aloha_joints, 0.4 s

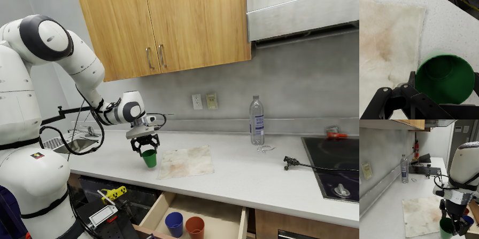R joints 27 7 5 -141 -4 149 -24, 412 260 100, 2 -1 -100, -86 51 -2, 78. Camera 125 -570 542, 50 81 -31, 81 -57 -17
[0.479, 0.127, 0.089, -2.457, -0.068, 2.601, -0.410, 0.89]

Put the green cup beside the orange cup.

[0.328, -0.026, -0.035, -2.610, -0.010, 2.594, -0.732, 0.43]
